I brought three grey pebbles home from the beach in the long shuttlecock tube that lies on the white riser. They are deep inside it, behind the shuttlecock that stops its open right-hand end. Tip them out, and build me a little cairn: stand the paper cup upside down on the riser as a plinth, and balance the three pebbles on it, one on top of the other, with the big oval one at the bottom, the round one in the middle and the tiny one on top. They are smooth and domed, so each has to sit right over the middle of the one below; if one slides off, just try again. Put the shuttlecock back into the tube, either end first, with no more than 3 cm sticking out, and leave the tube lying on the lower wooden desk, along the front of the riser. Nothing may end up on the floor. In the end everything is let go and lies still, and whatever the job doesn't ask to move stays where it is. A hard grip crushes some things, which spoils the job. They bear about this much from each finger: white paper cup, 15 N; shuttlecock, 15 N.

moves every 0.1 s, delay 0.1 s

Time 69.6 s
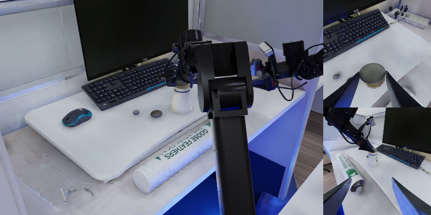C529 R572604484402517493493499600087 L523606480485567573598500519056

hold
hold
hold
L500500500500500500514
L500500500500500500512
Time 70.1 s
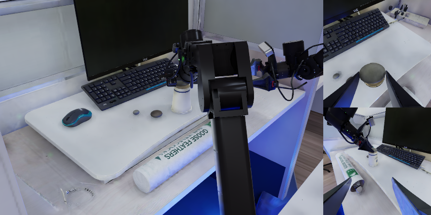C529 R572604484402517493493499600087 L523606480486567573598500519058

L500499500500500500507
L500498501
L500498501
L499498501
L499498501
L499498501
L500497500
L500496498
L501493491
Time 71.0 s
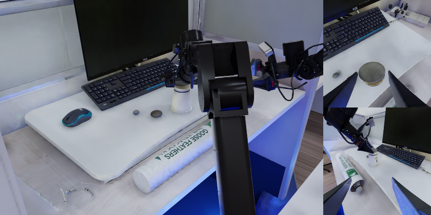C529 R572604484402517493493499600087 L523606480486568572598501519067

L503491485
L503492478
L503495473
L493505473500502500495
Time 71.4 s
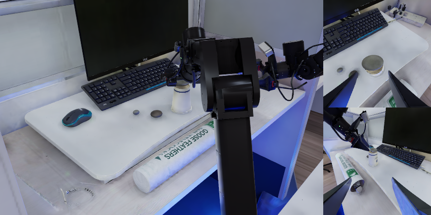C529 R572604484402517493493499600087 L524603473486568572598500518067

L484513476501504500495
L471526483500508501494
L461532488500510502494
L462533491501511502494
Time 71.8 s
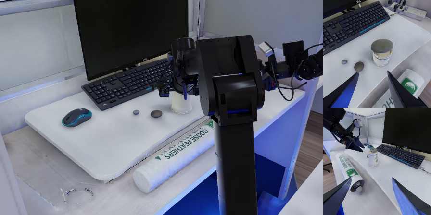C529 R572604484402517493493499600087 L517609464490568573599500513060

L464532493501511501494
L476524496500509501495
L483517497500507501500
L494509500500505500500
